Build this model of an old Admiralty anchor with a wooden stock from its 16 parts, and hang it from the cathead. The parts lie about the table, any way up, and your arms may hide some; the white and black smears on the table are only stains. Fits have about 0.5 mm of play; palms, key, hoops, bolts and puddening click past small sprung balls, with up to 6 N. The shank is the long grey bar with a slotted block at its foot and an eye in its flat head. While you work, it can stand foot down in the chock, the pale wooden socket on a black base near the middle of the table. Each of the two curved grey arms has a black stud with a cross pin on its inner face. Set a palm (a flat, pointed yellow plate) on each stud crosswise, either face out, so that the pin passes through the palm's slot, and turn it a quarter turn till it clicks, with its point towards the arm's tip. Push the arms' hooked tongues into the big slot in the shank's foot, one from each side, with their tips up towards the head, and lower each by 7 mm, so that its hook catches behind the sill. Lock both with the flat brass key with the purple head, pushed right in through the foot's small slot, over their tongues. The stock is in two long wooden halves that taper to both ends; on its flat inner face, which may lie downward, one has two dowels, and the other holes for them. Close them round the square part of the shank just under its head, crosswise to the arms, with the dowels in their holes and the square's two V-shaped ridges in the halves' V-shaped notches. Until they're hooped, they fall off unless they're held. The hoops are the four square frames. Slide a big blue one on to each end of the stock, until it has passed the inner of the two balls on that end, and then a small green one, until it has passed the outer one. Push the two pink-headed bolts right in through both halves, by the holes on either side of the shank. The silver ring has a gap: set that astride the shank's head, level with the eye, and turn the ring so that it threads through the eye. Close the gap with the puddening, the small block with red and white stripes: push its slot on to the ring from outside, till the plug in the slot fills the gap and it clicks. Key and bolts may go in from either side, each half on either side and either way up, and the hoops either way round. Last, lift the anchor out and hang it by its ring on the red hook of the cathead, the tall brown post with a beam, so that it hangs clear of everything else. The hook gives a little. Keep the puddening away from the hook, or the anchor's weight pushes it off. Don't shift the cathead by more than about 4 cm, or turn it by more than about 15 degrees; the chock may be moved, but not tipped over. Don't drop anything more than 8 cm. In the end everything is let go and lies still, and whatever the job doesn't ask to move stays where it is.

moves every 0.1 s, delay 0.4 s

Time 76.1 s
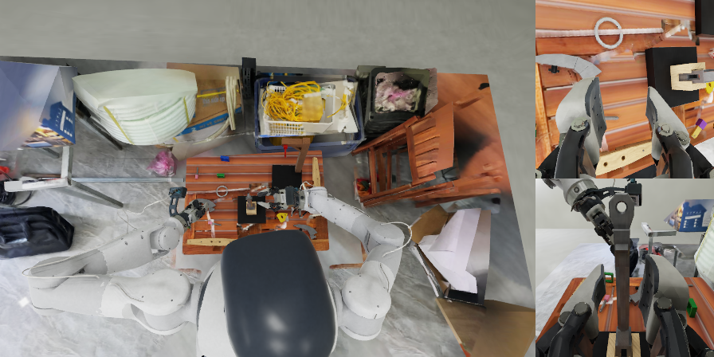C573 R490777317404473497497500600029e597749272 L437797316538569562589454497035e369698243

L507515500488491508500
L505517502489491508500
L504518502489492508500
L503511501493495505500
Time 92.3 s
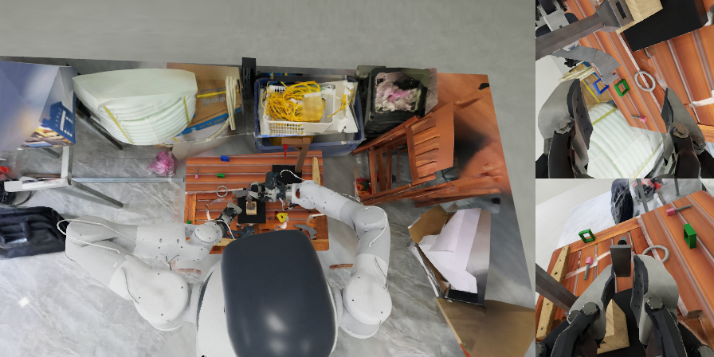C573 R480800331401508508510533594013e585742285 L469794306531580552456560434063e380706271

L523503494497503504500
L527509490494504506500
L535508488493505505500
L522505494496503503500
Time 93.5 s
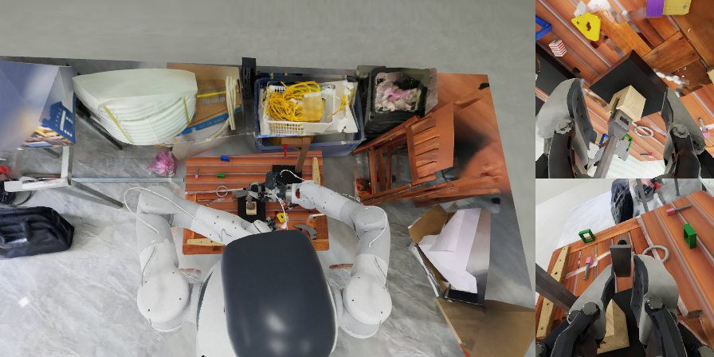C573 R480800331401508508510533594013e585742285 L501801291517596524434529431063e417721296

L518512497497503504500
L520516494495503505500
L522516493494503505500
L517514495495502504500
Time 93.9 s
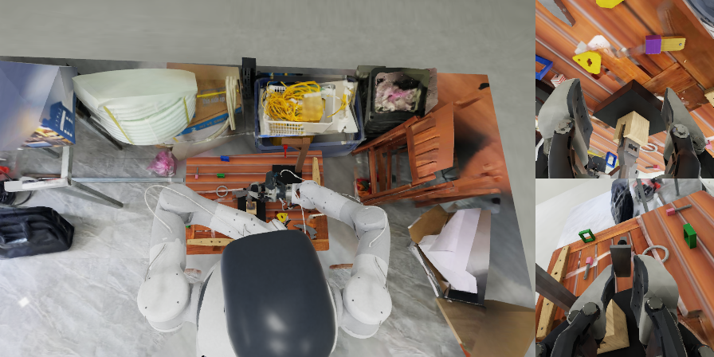C573 R480800331401508508510533594013e585742285 L511806287512598515429519432063e430724298

L511509497497501502500
L508509497498501502500e516496501
L508509497498501502500e517495501
L507507500499501502500
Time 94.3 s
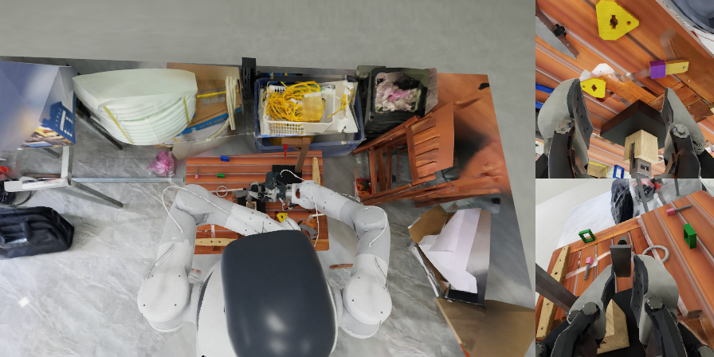C573 R480800331401508508510533594013e585742285 L519812285505600508425509435063e443725298

L505506500498501502500
L505505499
L505505498498501501500
L505506497
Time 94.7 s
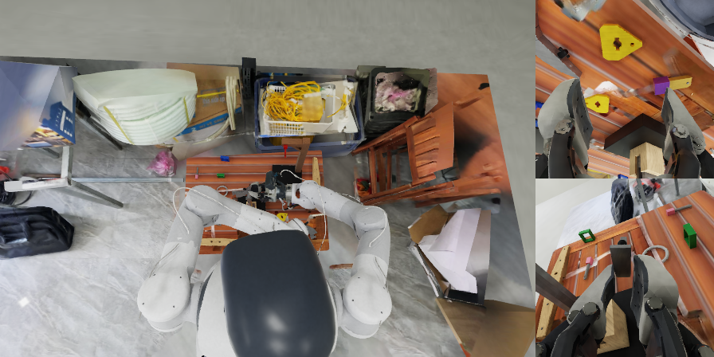C573 R480800331401508508510533594013e585742285 L522815283503600504423505436063e449725298

L505506498498500502500
L503504498
hold
hold
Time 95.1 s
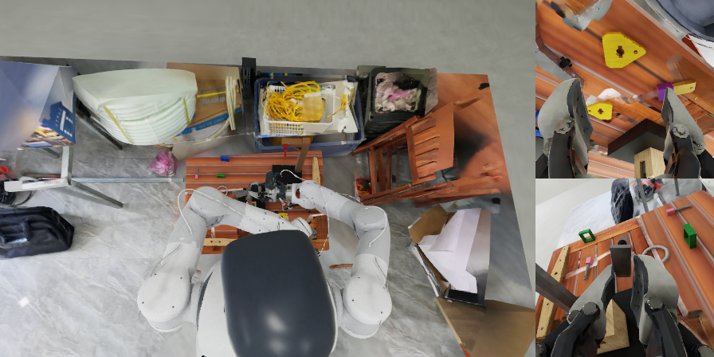C573 R480800331401508508510533594013e585742285 L524817283501600502422502437063e452725297

hold
L500509499
L500517499
L499519498
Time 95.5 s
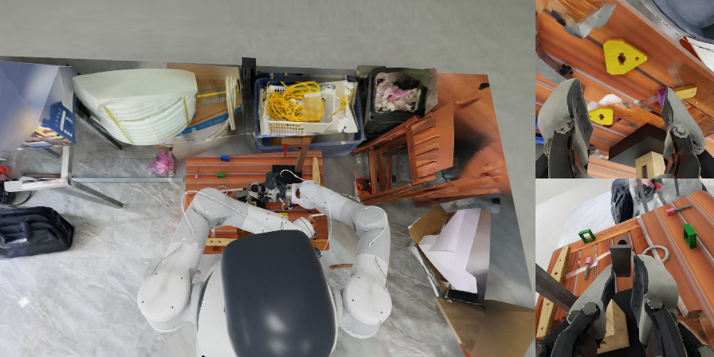C573 R480800331401508508510533594013e585742285 L526819282500600501422500437063e454726296

L499513499
L500510499
L500509500
L500509499e498509495
L500508500e498509495
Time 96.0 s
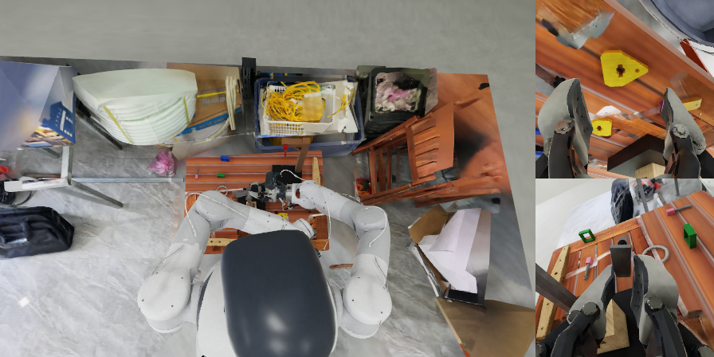C573 R480800331401508508510533594013e585742285 L525824282499600500422500437063e455729294

L500507499
L500507501
L501506501
L501503500
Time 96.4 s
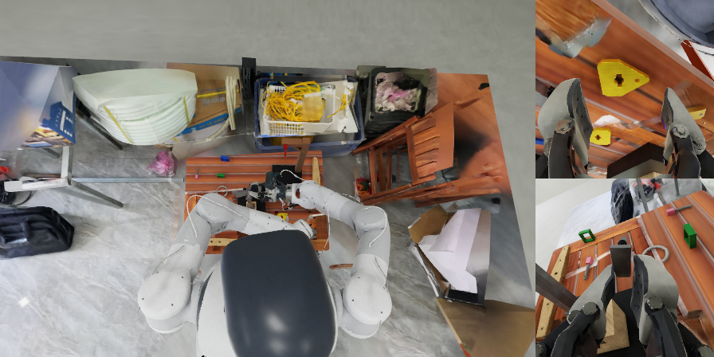C573 R480800331401508508510533594013e585742285 L525828282499600501422500438063e455731293

hold
hold
hold
L500501500
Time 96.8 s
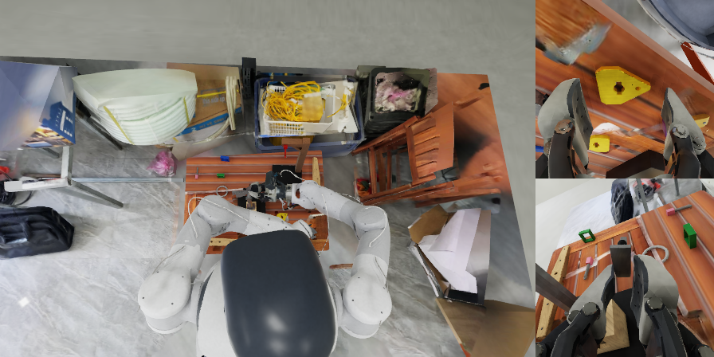C573 R480800331401508508510533594013e585742285 L525831282499600500422500437063e456733292

L500502500
L500503500500499499500
L500503500
L499503500
L500502500
L500502500
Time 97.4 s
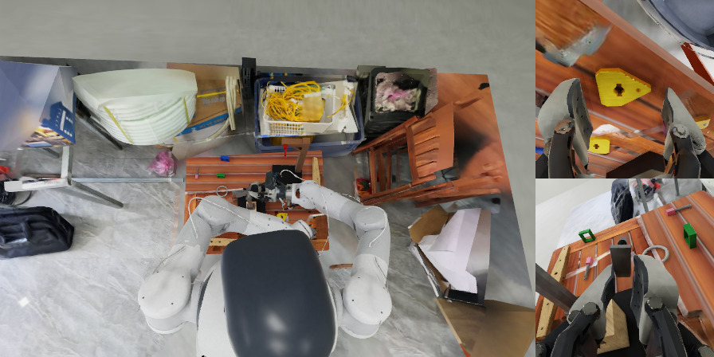C573 R480800331401508508510533594013e585742285 L526831282500600500422500437063e456733292

L500503500
L500502500
L500500500
hold
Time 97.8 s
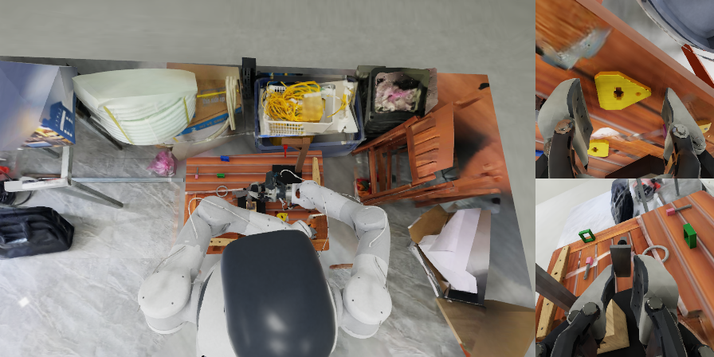C573 R480800331401508508510533594013e585742285 L525832282500600500423500437063e455734291

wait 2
L500500500500500500465
L500500500500500500465
L500501501500500500476
L499501502500500500488
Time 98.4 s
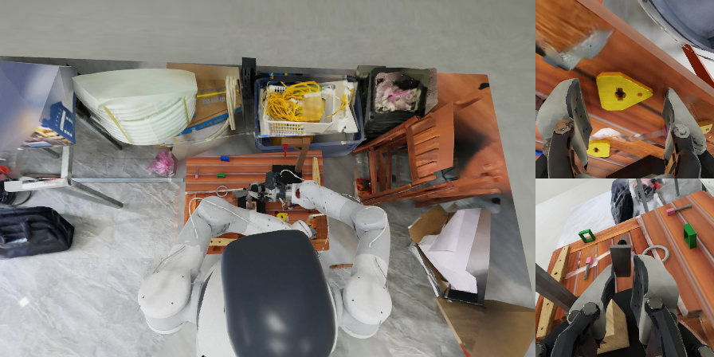C573 R480800331401508508510533594013e585742285 L526832282500600501423501437065e456734291

L499501502501500500488
L498501502501499500488
L498501502
L498501501
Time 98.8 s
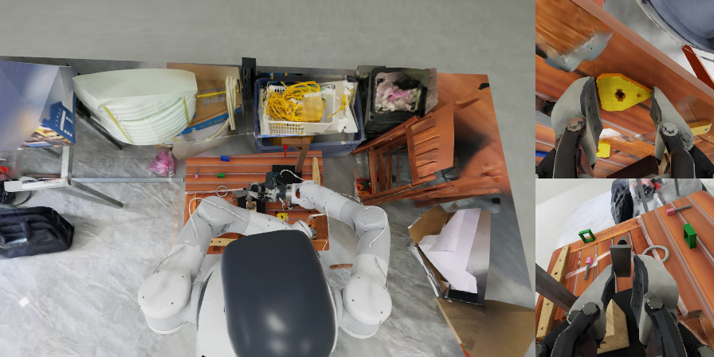C573 R480800331401508508510533594013e585742285 L526832281501600500422500437043e456734291

L498501501
L498502501
L498502501
L498501501
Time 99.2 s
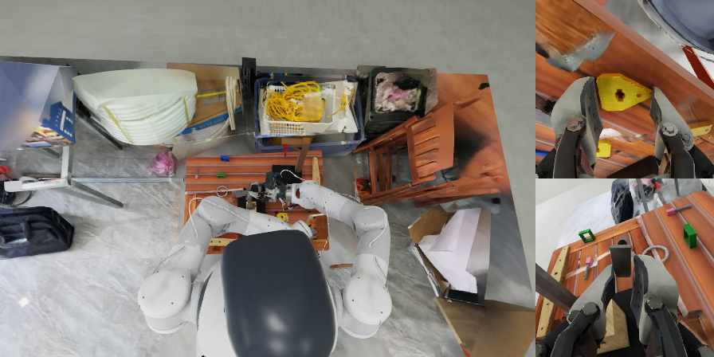C573 R480800331401508508510533594013e585742285 L526832282501600500423501437043e456734291

L498501501
L498501501
L498488501
L498474501501501501490
L506466494502505501490
L510467486504508501490
L512468481504509501490
L508480489503505500490
L502483496497496498490
L495481498492489497490
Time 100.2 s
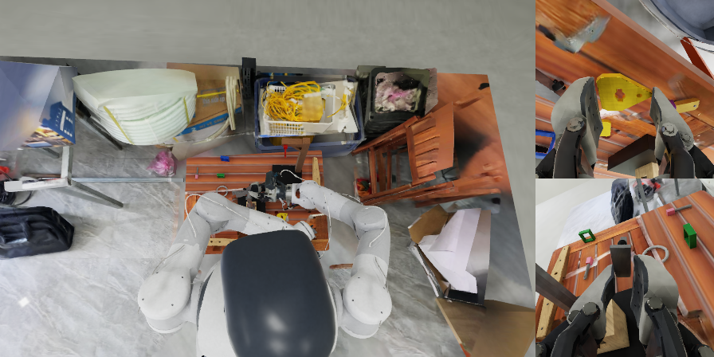C573 R480800331401508508510533594013e585742285 L525824281499600502421500438043e455730294

L495478500490486495490e479486511
L495479499490486495490e478485511
L493478501491486495490
L492478499489485495490
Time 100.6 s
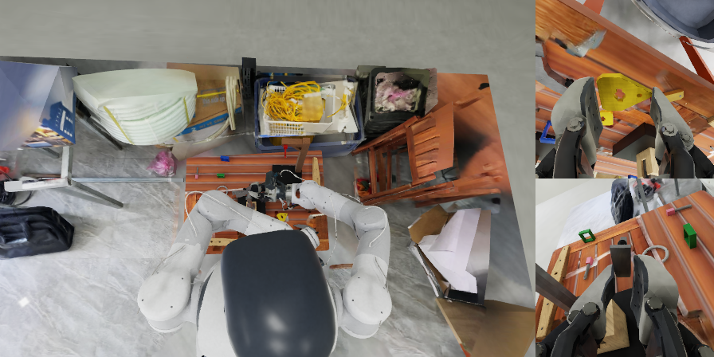C573 R480800331401508508510533594013e585742285 L528814275499600501420500440043e456727295

L491477500489485495490
L491477501489485495490
R511493503 L490476500489485495490
R522486506 L490476500489485495490e467493499
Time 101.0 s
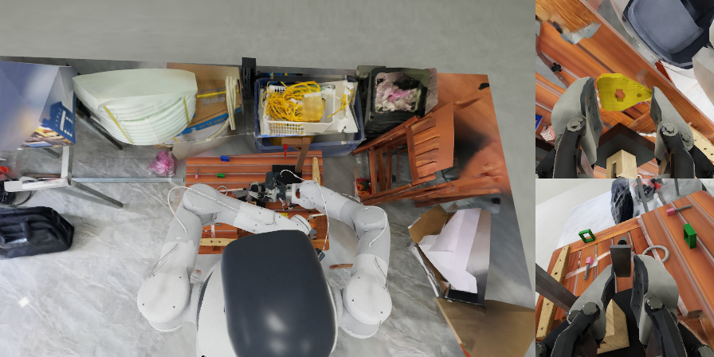C573 R480800331401508508510533594013e585742285 L525806274506599486434493425043e446723299

R530481509501499501490 L491479500491487495490e470493498
R530480508 L491482502493489496490
R530480508 L491483501493490497490
R531480506500499500490 L492484501493490497490
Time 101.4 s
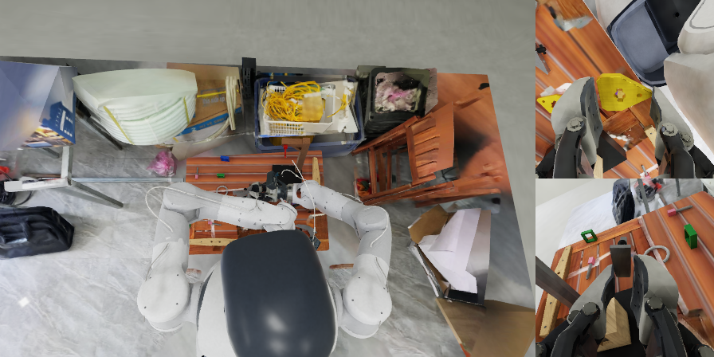C573 R482799331401508508510534594013e587741285 L520797273517594472452483414043e433722299

R531480505 L492484501492490496490
R530480505500498500490 L491484501492490496490
R531480502 L490484501493490497490
R532481501501499501490 L490484501493490497490
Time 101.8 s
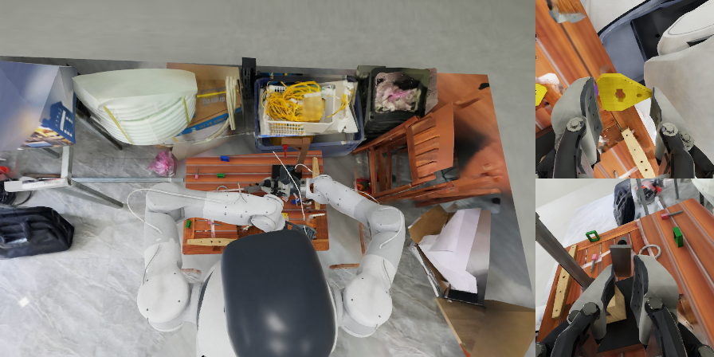C573 R495791333400507506508533594013e596735283 L517790274526590465465475410043e422720298

R532481500501498501490e516483494 L491484501493490496490
R530481496500498501490e516483493 L490484502493490496490
R530482491500497501490 L490484501492490497490
R529484488500497501490 L490484502493490497490
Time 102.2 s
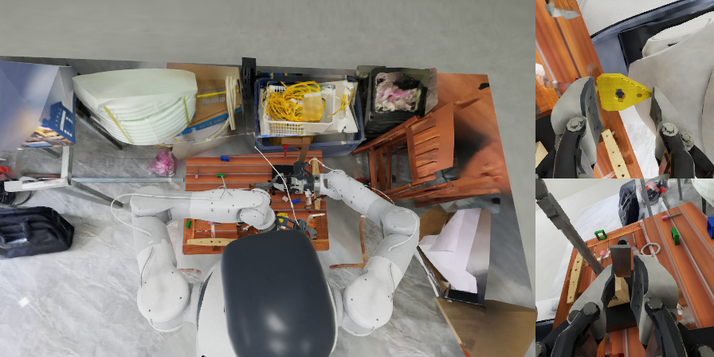C573 R507783334400506503505534594013e604729281 L513784274536584459477466409043e412719295

R515493478500496500490 L489484502493489496490e476501482
R503501467500495501490 L488483502492489496490e475501480
R497502468500496502490 L490485502492490497490
R488506475500498502490 L491486503493490497490
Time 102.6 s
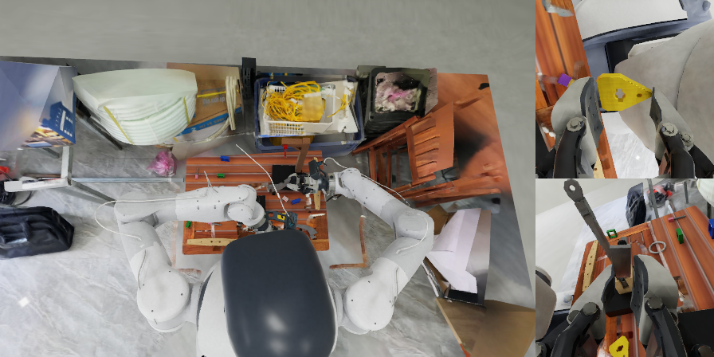C573 R519775331400503500501534594013e610723278 L509778274546577456489456411043e403718290

R479511477500498501490e493501507 L490486503493490497490
R475514475499497501490e489502511 L489486503493490497490
R474514478499497501490 L489486503493490497490
R472514482499497501490 L489486502493490497490
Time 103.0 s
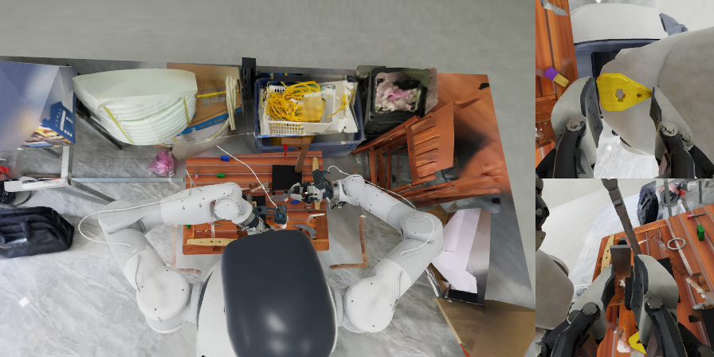C573 R520775320400502494495532594013e613719276 L504772275556570455500447415043e394717283

R471515481 L489486503493490497490
R471515484 L489487503493490497490
R470514485499498501490 L489487503493490497490
R469514486 L489487503493490497490
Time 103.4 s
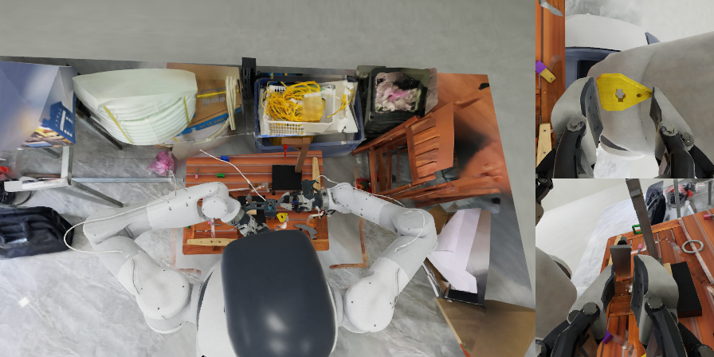C573 R510780312400500491492532594013e609721279 L500766277565563457509437422043e386715276

R469515489500499501490 L489488503493490497490
R469515489500498500490 L489488503493490497490
R469515490 L489488503493490497490
R472513492 L488488504492489496490
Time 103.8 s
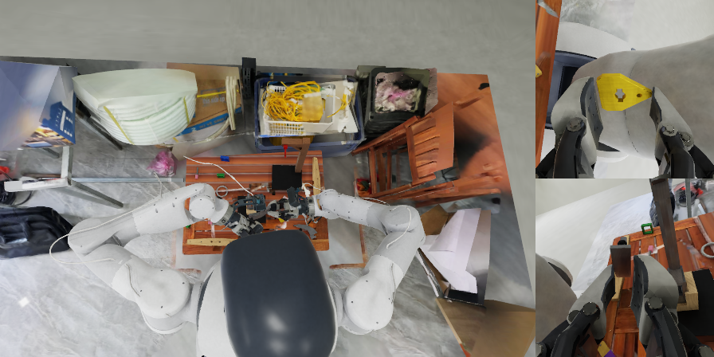C573 R499785306401500489489533594013e604726282 L496762278572556460516430431043e380712270

R476512493500499501490 L487488504491489496490
R482509495 L489491503493491498490
R492505499 L491491504494491498490
R499501501 L491491504493490497490
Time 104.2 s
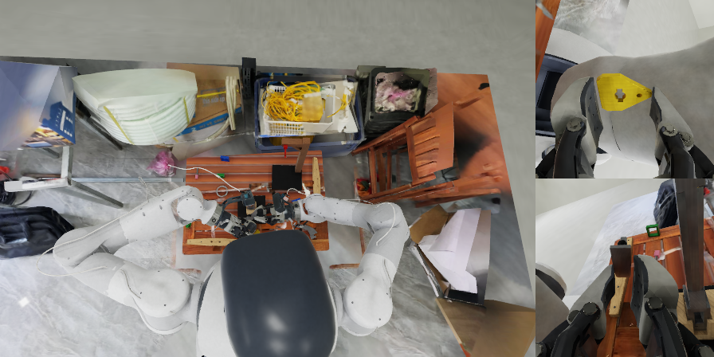C573 R485792302401499487487533594013e594732286 L491756280581548466523421443043e375707261

R500500502 L491493504494491497490
L494496501496495498490
L496496500496496499490
L496495501496495499490
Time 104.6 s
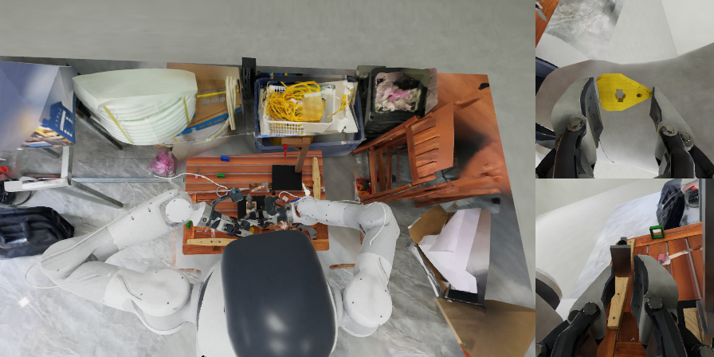C573 R479795300401498485486533593013e589736287 L487752281587541474527414456043e371703254

L495496502496494499490
L495496501496495498490
L495496501496495498490
L496496501497496499490
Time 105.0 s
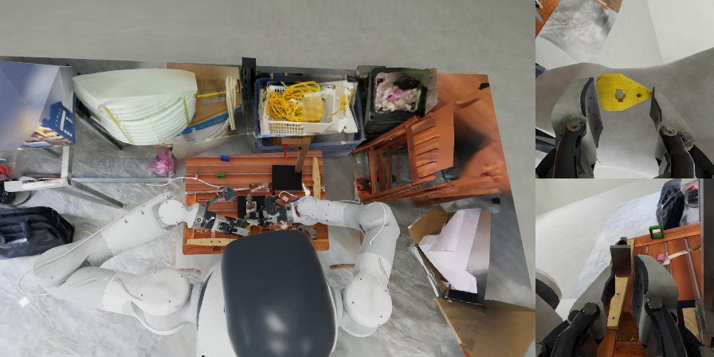C573 R479795300401498485486533593013e589736287 L484750283590537479528411464043e370700249

L498498500
hold
hold
hold
